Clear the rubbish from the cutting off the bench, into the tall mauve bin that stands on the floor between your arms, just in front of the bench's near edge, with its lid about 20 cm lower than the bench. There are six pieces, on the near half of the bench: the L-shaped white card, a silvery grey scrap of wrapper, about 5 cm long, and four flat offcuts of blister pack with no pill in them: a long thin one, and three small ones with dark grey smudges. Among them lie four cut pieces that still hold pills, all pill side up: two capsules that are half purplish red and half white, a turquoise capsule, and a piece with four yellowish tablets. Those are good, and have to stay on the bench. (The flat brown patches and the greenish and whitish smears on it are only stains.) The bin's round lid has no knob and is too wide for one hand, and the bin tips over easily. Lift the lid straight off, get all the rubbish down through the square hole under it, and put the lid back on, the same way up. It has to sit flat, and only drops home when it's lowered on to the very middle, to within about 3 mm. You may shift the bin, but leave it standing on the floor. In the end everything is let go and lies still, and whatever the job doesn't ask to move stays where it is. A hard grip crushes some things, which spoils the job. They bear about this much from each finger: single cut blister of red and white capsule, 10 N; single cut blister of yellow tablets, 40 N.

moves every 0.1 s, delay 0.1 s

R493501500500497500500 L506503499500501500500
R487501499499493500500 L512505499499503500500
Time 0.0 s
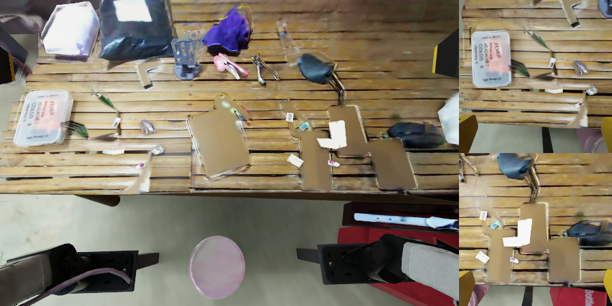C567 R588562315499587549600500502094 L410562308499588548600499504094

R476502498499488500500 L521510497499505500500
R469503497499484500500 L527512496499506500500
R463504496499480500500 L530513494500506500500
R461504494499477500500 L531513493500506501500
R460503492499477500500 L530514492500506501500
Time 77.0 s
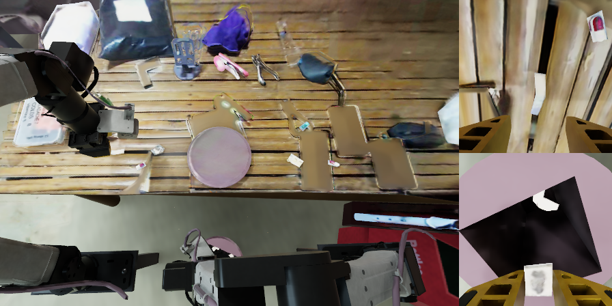C567 R493685236504600499572498570018 L425627310500600498516498401041

R499510499
R498506499
R497503499
R497501499
R497501499
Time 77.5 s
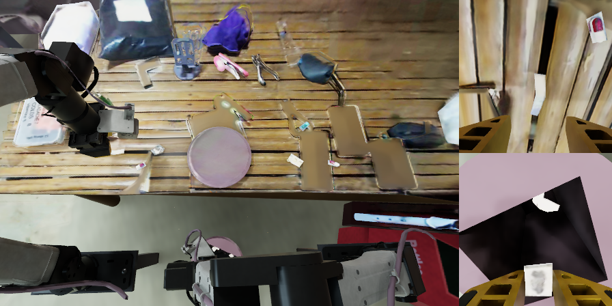C567 R493688236504600499572498570018 L425627310500600498516498401041

R497501499
R497502499
R499502499
hold
hold
hold
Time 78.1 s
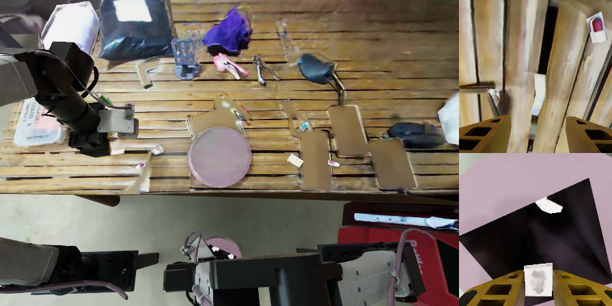C567 R492688235503600499571499570018 L425627311500600498516498401041

hold
hold
hold
hold
hold
R501500500500500500520 L499508500500499500500
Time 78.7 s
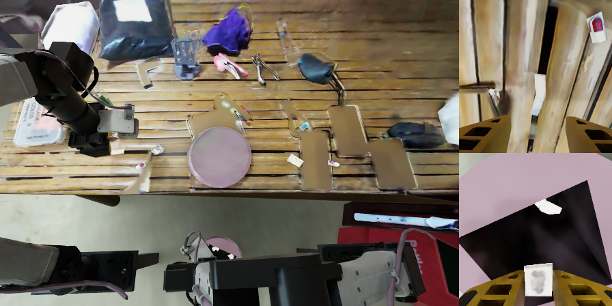C567 R492688236502600500571498570018 L425627311500600498516498401041

R501500500500500500520 L499517499500498500500
R501499500500500500511 L499526495499497500500
R501498500 L499533488496497500500
R502491500 L499531486495498500500
R501484500 L500527486495498500500
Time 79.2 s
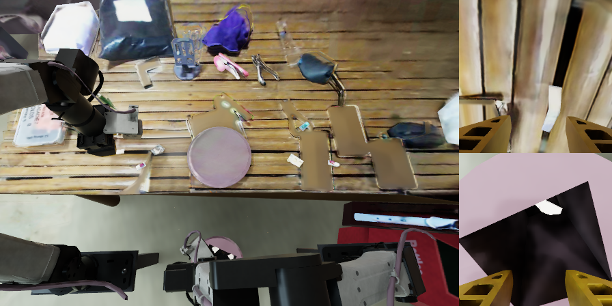C567 R492688236502600500571499570037 L425634313500600502517502402041

R502470502 L500521485496498500500
R500457504 L500518483496498500500
R495448509500497504500 L500513484496499500500
R493446513500494506500 L500509486496499500500
R499449519501490506506 L500507488497499500500
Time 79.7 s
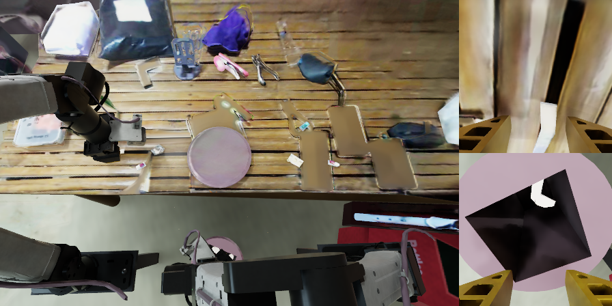C567 R494679236504600500570497571037 L425639312500600501518501402041

R504453525501488505506 L500506489497499500500
R506454528501487504506 L500506489497499500495
R507454529502486504500 L500505489497499500495
R504466521501488504500 L500504491497499500495
R504466520501488504500 L500503493498499500495
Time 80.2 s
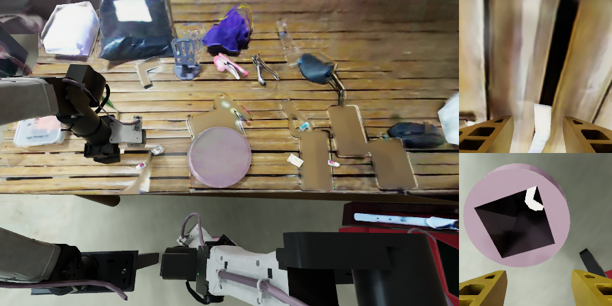C567 R495663245499600501562499578046 L425640311500600500518500402036

R508464522501487503500 L500503494498499500495
R508467519501489503500 L500503494498500500495
R504463521501488505508 L500503494498500500495
R507462522502487504508 L500503495498500500495
R508466520501489504500 L500503495498500500495
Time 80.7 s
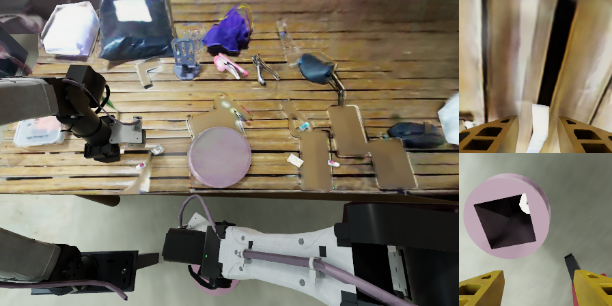C567 R497652252497600502553500585051 L425640310500600499519499402027

R507464522502488505505 L500503495498500500495
R510462523501487504505 L500503495498500500495
R511463523501487503500 L500503495498500500495
R508461525501486505505 L500503495498500500495
R507460527502484506505 L500503495499500500495
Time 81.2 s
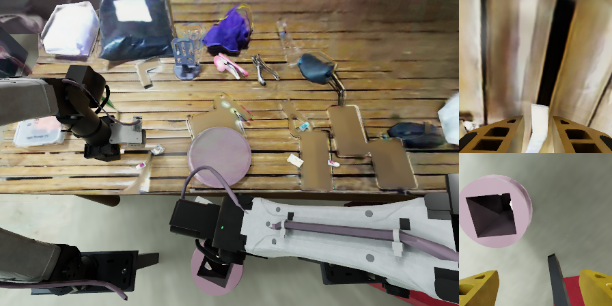C567 R501640261495600503544499590059 L425640310500600499519499402019

R503461526501485507500 L500503496499500500495
R501461529501483508500 L499503495498500500495
R502463532501482509500 L499503496498500500495
R504468534501480510508 L500503496498500500495
R504472533500478510508 L499503496499500500495
